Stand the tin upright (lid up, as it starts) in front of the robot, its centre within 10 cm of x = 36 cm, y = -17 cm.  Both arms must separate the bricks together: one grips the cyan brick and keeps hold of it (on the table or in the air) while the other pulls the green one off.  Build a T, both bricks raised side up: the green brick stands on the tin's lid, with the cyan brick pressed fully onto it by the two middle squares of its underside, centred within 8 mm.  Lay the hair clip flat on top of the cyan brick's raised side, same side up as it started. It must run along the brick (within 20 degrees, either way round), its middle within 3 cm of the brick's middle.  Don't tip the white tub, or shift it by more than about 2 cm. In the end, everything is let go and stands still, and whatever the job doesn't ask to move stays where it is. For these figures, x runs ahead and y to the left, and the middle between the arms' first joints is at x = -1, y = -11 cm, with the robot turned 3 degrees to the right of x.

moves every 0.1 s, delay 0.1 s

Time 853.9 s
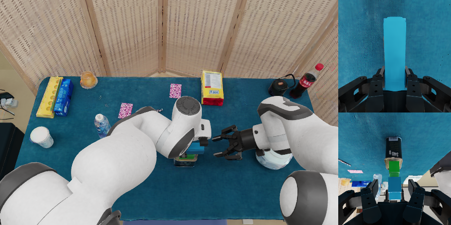C561 R555734341418557498501499400054e583610264 L523736340501600501501501400029e464608260

L501507501
L501508501
L500508501
L500509501
L500510501
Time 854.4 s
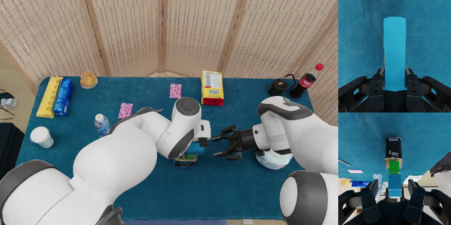C561 R555734341418557498501499400054e583610264 L523738340501600500501500400029e464609261

L500511501
L500512502
L499512502
L499512502
L499513502
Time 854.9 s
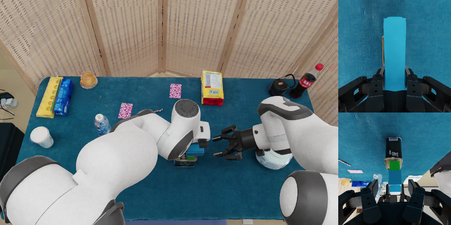C561 R555734341418557498501499400054e583610264 L523740340502600500501500400029e465609263

L498515502
L498513502
L498511502
L499506501
L499501501
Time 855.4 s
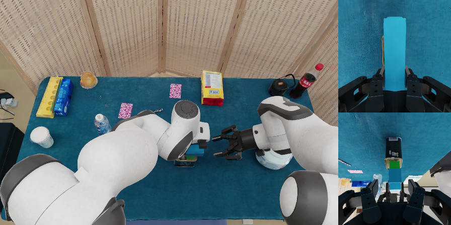C561 R555734341418557498501499400054e583610264 L523742340502600500501500400029e465609264

L499497501
L499492501
L499493501
L499493501
L499493501
L499493501
L499493501
L498494501
L498496500
L498498500
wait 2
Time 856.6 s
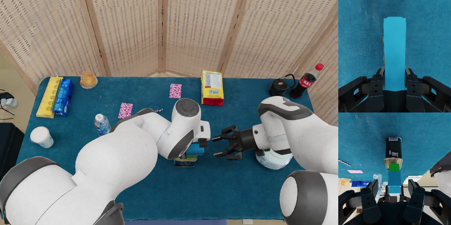C561 R555734341418557498501499400054e583610264 L523739340501600500501500400029e465609263

hold
hold
L500504502
L500507503
L500511503
L500514504
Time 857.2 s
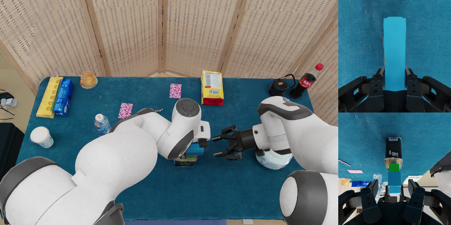C561 R555734341418557498501499400054e583610264 L523740340500600501501501400029e465609263

L501513504
L502511504
L503508505500499499529
L504507505500500499529
L504506504500500499529
